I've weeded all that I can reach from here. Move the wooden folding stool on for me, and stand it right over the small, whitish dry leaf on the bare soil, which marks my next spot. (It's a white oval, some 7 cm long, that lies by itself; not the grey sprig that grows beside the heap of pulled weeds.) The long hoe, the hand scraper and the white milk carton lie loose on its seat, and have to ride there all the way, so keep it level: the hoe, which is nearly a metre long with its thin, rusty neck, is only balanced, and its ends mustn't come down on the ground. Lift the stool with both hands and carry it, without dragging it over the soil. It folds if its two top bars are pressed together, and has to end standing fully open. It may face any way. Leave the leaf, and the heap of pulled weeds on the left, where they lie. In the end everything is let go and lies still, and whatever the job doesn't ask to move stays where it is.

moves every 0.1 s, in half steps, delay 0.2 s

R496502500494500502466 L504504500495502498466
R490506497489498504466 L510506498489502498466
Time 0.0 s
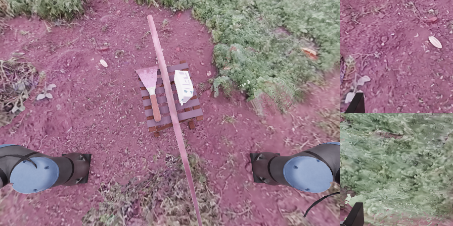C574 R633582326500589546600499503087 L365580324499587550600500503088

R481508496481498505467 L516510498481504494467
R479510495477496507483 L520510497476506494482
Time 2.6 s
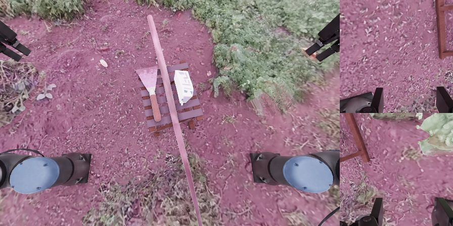C574 R610594320460588473591540493053 L387593321542588477590457503054

R480508497486502514500 L519510499489498483500
R477508496485504516500 L523512498487498482500
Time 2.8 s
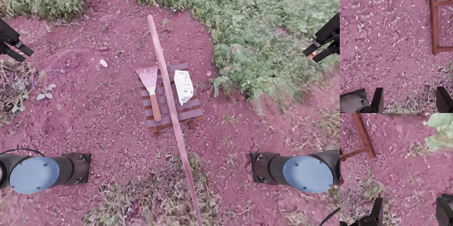C574 R607595319454583468589545490053 L390595320549583472587451506054

R480508497487504516500 L518510497487498483500
R480510497487504516500 L519510499487496483500
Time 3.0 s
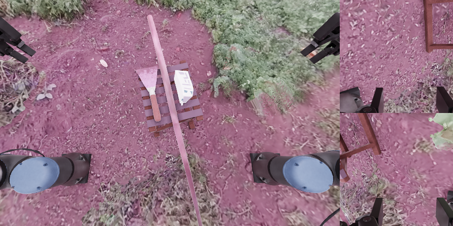C574 R605595319451580465587548487053 L392595320553579470584447508054

R477512496485504516500 L521512498488496481500
R480510497487504516500 L519510499489496483500
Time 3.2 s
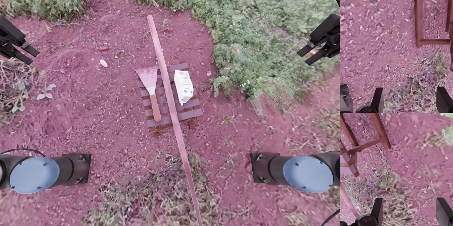C574 R604596319447577463585551485053 L393596320556576468582444510054

R481510496489506515500 L518510497491496482500
R480510497487506518500 L521510498488496481500
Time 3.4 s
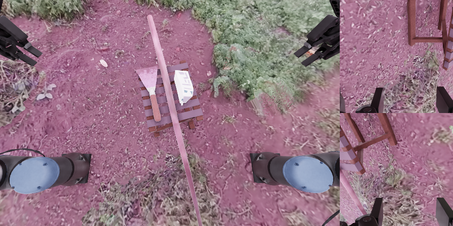C574 R602597318443572460582555481053 L395597320561572466579440514054

R481510496489504515500 L519510499492496484500
R480510499489506515500 L519510499492496484500
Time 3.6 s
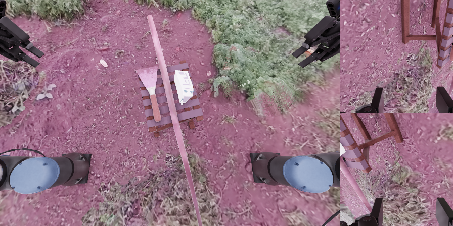C574 R600598318438567459578559477053 L397598320566566464574435517054

R477510496489506517500 L523512498491494482500
R480510497490506514500 L518510497491494482500
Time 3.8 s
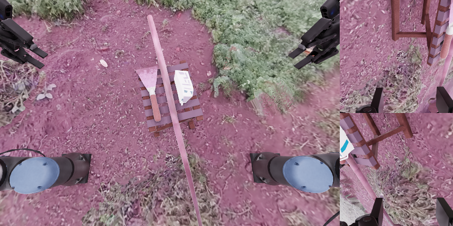C574 R598599318435563458575561475053 L399599320569562463571433519054

R480508497491506516500 L519510499492492484500
R478510498489508517500 L521512498493492481500
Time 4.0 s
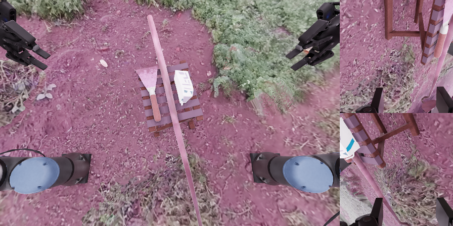C574 R596600317430557457570565470053 L401600319574556463566428524054

R480508499491508516500 L519510499494494483500
R480510499490508514500 L519510499494494483500
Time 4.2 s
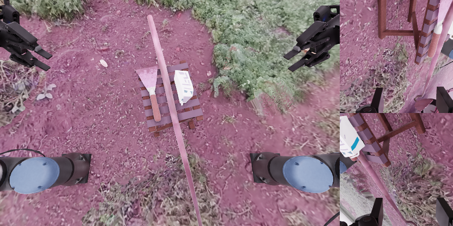C574 R594600317426552457567567467053 L403601319578551464562426527054

R478512498491508516500 L521510498493492481500
R480510497493506515500 L519510499494492483500
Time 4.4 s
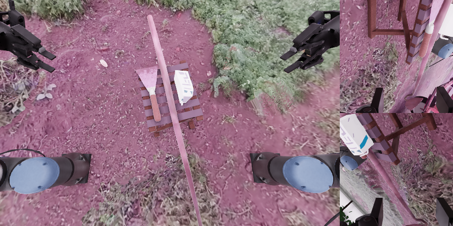C574 R593601317424548457563569464053 L404601319580547464558424529054

R480510499493508515500 L519510499494492485500
R480510497493510515500 L521512498494490483500
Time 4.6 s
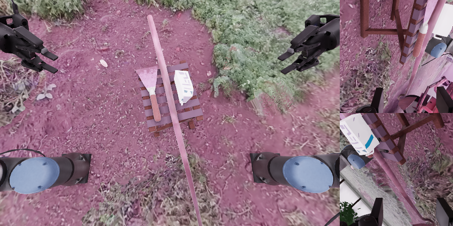C574 R591602316421544458559570461053 L406602319584542465553421532054

R482510498492508514500 L519512499494492485500
R480508497495508515500 L519510499496492484500
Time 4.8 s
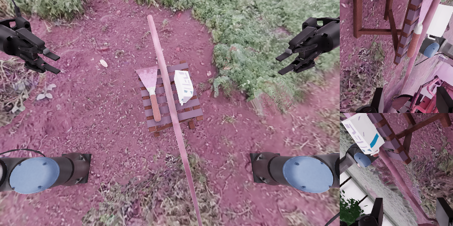C574 R589603316417538459554573457053 L408604319587536467547419535054

R478508498494510517500 L520510501496490484500
R480510497495508515500 L519510499494492485500
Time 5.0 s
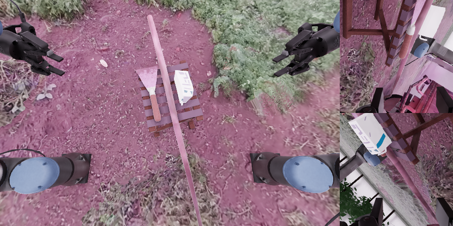C574 R587604316415534460550574455053 L409604319589532468543418537054

R480508499494508513500 L519510499495490487500
R478512498494510513500 L521512498496490484500
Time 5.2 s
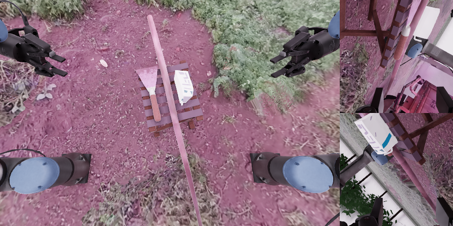C574 R585605316411528463544576452053 L412605319592526471536416540054

R480510499496510512500 L518510497497490486500
R480510497496510512500 L519508499499490485500
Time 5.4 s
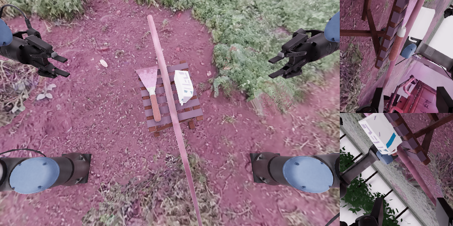C574 R583606316410524465540576449053 L413607318594522474532415542054

R478508498497510514500 L521510498497490486500
R480508497496508512500 L519510499498490488500
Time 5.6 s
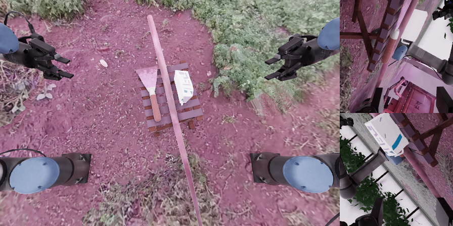C574 R582606315408521467537577448053 L414607318595519475528414543054

R480508499498508511500 L519508499498490488500
R478510498498510511500 L521512498498488488500
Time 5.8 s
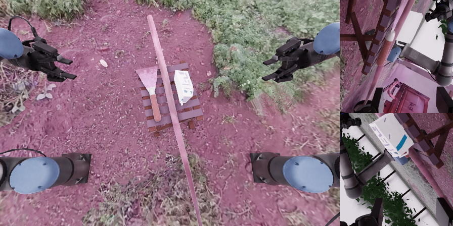C574 R579607315406515470530578445053 L417608318597513479522414545054

R480510497498510511500 L518508497500490489500
R480508499500510511500 L519508499498490490500
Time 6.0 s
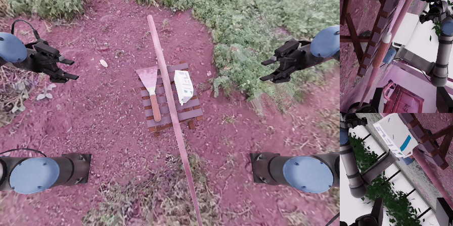C574 R578608315405512472526578444053 L418609318598510482517413547054

R478510498498512511500 L521510498500490489500
R480510499497510510500 L521510498498490490500
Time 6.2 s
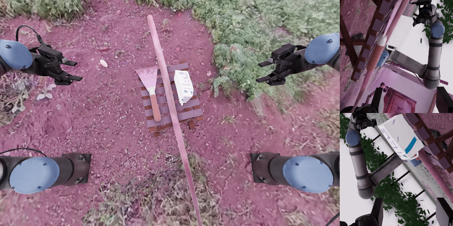C574 R576609315404509475522579443053 L420610318599507485514413547054

R480508497499510509500 L518510497499490492500
R478508498499510509500 L521510498498488490500
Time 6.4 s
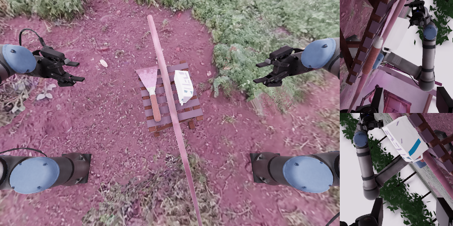C574 R574610314402505479517579441053 L422611318599503489508413548054

R480510497498510507500 L518510497499490492500
R480508499500510506500 L519508499502490493500
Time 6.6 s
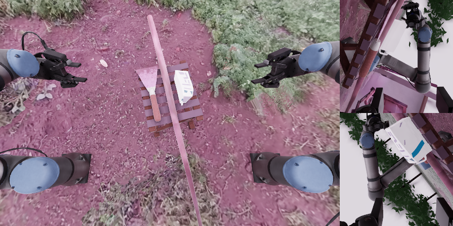C574 R572611314402503482513579441053 L424612317600501492504413549054

R478510498501510508500 L521510498502490493500
R480508497503510507500 L518510497502490493500
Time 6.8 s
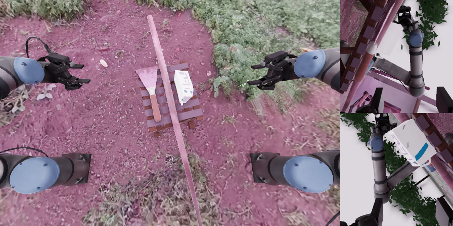C574 R571612314401501484510579440053 L425613318600498495501413549054

R480510499500510506500 L518510497500490494500
R480510499502512506500 L521510498500488494500
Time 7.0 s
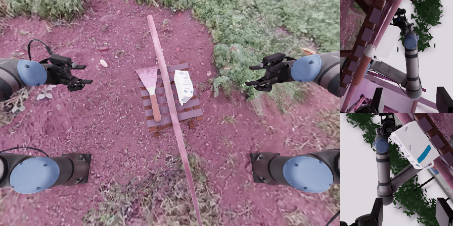C574 R569613314401498487506580440053 L427614317600496498498413549054

R480510499500508504500 L519510499500490496500
R480508499502510506500 L519510499501490497500
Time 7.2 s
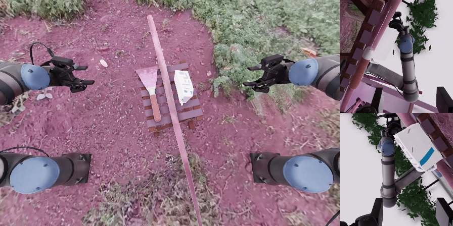C574 R567614314400496491502580440053 L429615317600494502494413549054

R478510498502510506500 L520510497503490497500
R481510496503510503500 L520510497501490497500
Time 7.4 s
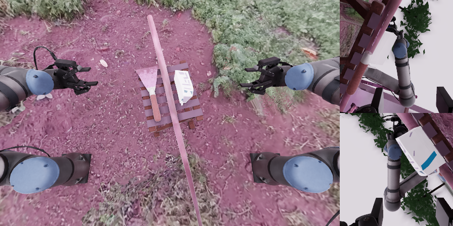C574 R565614314400495494500580440053 L430616317600493504492413548054

R482508498503510503500 L518510497503490497500
R478510498503510503500 L521510498503490497500
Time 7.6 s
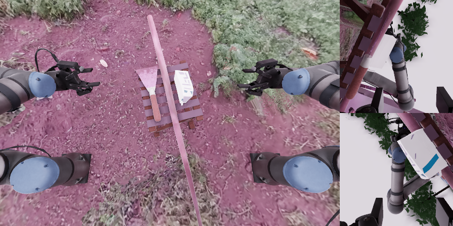C574 R564616313400494497497580441053 L432617317599492507490413548054

R480510497503508503500 L518508497503492497500
R480510499504508500500 L518508497502492499500
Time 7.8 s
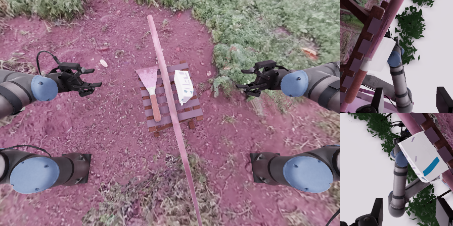C574 R562616313400493500495581441053 L434618317599491510487413547054

R480512499504512500500 L520510497502490499500
R480510499504510500500 L518510495502490499500
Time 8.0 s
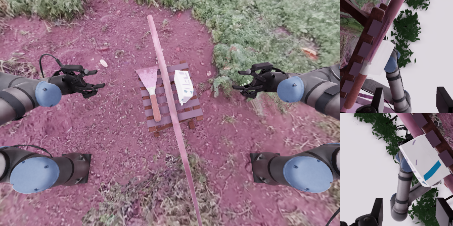C574 R560618313400492503492582443053 L435619316599490513485412546054

R480510497504510500500 L518510497504490500500
R478510498506510500500 L520512497505490502500
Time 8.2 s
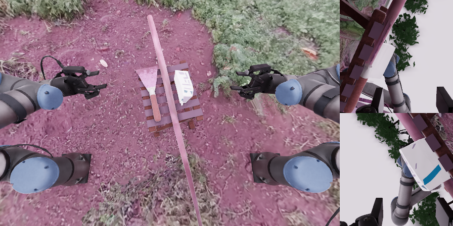C574 R558619313401492507489582444053 L438620316598490517483412545054

R481510496504508500500 L518510497504492500500
R482510498506508500500 L518510497503492501500
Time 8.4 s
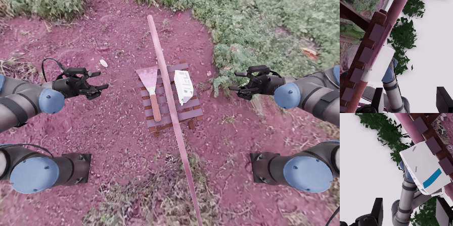C574 R556620313401492509488583446053 L439621316598490520483411543054

R480512499508510499500 L520510497505490502500
R480510499507508497500 L519510495505492502500
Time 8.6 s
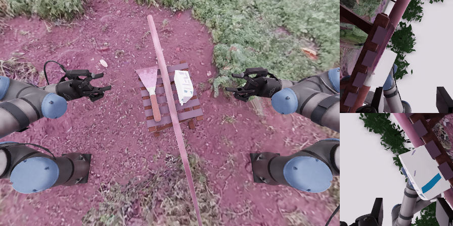C574 R555620313401492511487584447053 L440622316597490522482411542054

R480510499507508497500 L518510495506492504500
R478510498507508497500 L520512497506492504500
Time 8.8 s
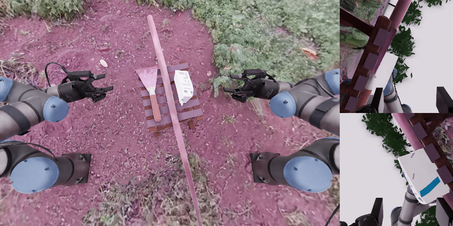C574 R553622312401492515486586450053 L443623315596491525481410540054

R480510497507508497500 L518510497506492504500
R482510498509508496500 L518510497508492503500
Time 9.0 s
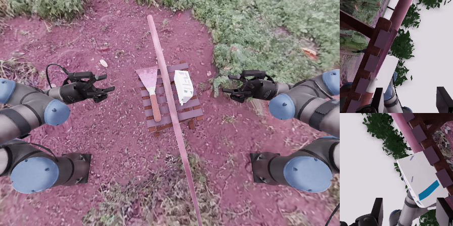C574 R552623312402493516486586452053 L444624315596491526482410538054

R480512499511510494500 L520510497508492505500
R482510498509508496500 L519510495507494506500
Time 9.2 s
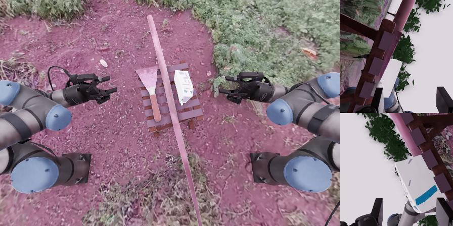C574 R550624312402493519485588454053 L446625315595492529482408536054

R480510499511508494500 L518510495507494506500
R480512499513508495500 L518512495509492507500
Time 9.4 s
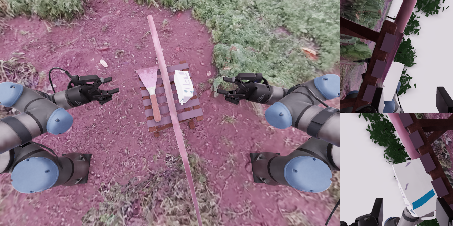C574 R547625312403495522486590458053 L448626314595494531483407533054

R480512497511508494500 L518510495508494505500
R485510499511508496500 L516508496509494507500
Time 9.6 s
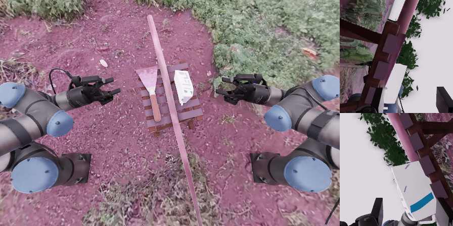C574 R546626312403496524486592462053 L449627314594495533484406530054

R483508500512508493500 L516508496509494507500
R480512499514508492500 L519510495512492508500
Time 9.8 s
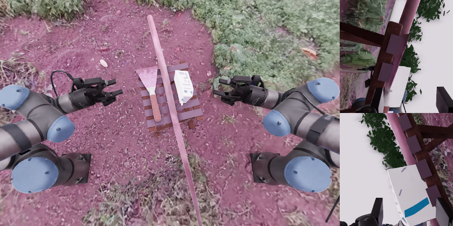C574 R545627312403496526487592464053 L450628313594495534485405528054

R482510498512508493500 L518510495511494507500
R484510497512506493500 L515508494509494507500
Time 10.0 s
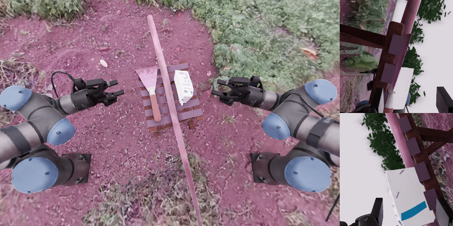C574 R543628312404497529488595470053 L452629313593497537487404524054

R487508499512506493500 L513508495508494505500
R487508499511506494500 L511506496508494505500
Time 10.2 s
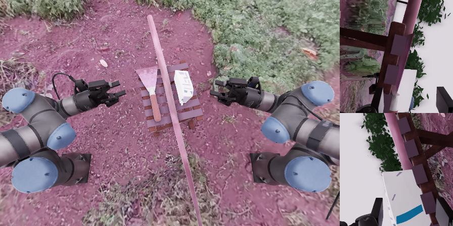C574 R542629312405498530489595472053 L453630313593497538489403522054

R491504499507504497500 L507504497506498504500
R491504499507504497500 L507502497506498504500
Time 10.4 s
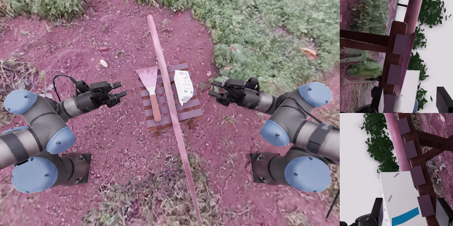C574 R540630312405499532491597476053 L455630312592498540490402519054

R494504500509504496500 L507502497506498504500
R491506499509504496500 L510504498508496503500
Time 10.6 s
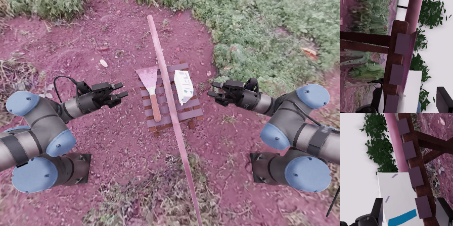C574 R540630312406499533492597479053 L455631312592499540492402517054

R492504501509504496500 L509504496508496503500
R492504501507504497500 L507504497508496503500
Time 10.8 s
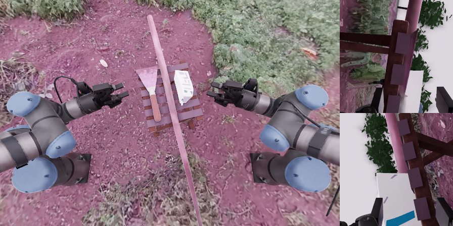C574 R539631312406499535493598482053 L456631312591499541493401514054

R494504500507504495500 L507502497508498503500
R493504498507504495500 L506502498506498504500
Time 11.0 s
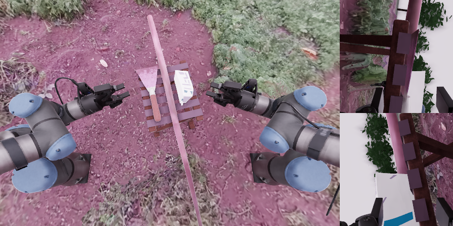C574 R538631312406499535493599484053 L457632311591499542493401513054

R496502500506502498500 L504502499
R496502500506502498500 L504502499503498503500
